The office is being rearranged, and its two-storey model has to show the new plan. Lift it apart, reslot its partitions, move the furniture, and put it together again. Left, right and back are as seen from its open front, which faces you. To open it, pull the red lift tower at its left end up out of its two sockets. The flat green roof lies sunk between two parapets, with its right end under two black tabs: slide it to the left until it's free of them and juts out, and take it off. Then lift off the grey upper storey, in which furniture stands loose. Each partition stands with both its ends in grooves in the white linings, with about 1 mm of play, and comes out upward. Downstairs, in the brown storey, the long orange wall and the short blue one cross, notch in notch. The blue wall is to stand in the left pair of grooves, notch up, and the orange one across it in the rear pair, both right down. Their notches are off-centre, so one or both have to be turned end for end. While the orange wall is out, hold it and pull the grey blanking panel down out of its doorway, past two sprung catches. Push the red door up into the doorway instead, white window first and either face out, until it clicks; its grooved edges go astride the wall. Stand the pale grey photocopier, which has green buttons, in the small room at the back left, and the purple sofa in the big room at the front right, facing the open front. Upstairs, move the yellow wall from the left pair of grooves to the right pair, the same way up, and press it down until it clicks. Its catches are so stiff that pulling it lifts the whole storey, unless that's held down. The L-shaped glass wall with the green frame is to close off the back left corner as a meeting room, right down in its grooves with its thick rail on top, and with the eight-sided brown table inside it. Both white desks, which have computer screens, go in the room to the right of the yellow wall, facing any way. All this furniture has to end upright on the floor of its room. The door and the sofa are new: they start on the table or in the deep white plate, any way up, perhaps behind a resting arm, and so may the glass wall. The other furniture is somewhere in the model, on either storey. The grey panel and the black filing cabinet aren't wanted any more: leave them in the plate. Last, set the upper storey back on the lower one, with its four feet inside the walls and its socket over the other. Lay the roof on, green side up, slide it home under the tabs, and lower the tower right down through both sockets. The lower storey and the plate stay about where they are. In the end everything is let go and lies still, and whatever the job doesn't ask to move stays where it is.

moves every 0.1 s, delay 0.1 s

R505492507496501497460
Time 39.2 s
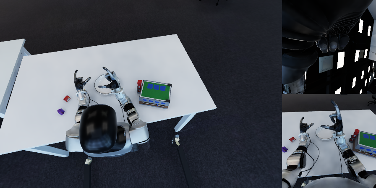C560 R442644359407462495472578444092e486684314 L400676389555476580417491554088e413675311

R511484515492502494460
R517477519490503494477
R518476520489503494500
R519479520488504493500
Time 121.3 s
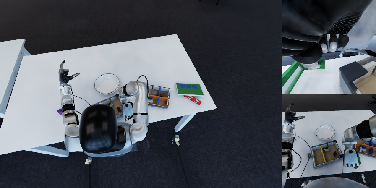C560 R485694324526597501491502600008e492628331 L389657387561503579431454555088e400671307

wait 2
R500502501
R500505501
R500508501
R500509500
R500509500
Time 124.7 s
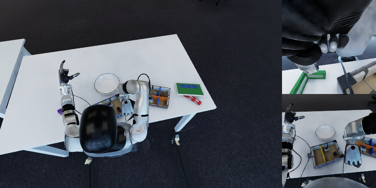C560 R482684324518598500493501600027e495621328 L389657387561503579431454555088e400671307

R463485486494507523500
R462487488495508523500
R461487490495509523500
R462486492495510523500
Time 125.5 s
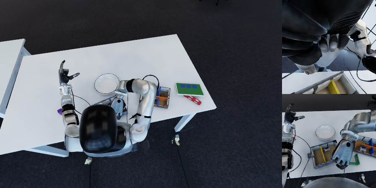C560 R459676319468594493513512598028e502622327 L389657387561503579431454555088e400671307

R465479503495515521500
R467478506495515520500
R468477508496516520500e511512503
R471477512496517520500e512513503
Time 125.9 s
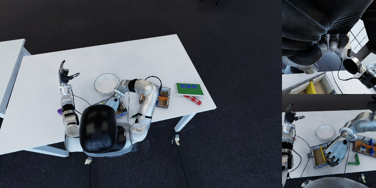C560 R450671320448585496527521594028e505624327 L389657387561503579431454555088e400671307

R473475514496517519500
R475474516496517518500
R477474518495518518500
R481474522495519517500
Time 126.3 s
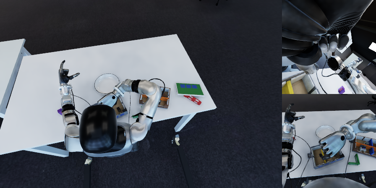C560 R442665325433574505541531586028e509627327 L389657387561503579431454555088e400671307

R483474524495520517500
R487474526495520516500
R489475527494520516500
R493476527494520515500
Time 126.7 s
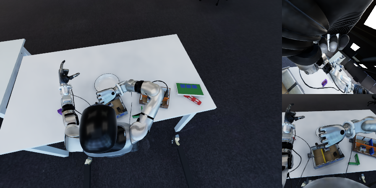C560 R439660333426565517553541574028e511630327 L389657387561503579431454555088e400671307

R496476528494520515500
R500477529494520514500
R502478530493520513500
R506479532493520513500
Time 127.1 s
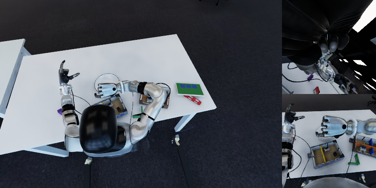C560 R439655342423556531562554557028e515632326 L389657387561503579431454555088e400671307

R508480532492520513500e510511497
R512482533492520512500e511511496
R514482533492520512500
R518482533493521512500
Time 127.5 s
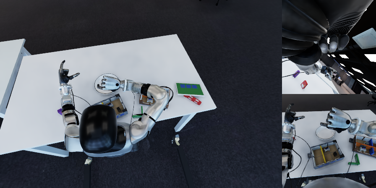C560 R443651354427551546567567532028e519636325 L389657387561503579431454555088e400671307

R521484534492521511500
R524487532492521511500
R525488530491520511500
R528490530491520511500
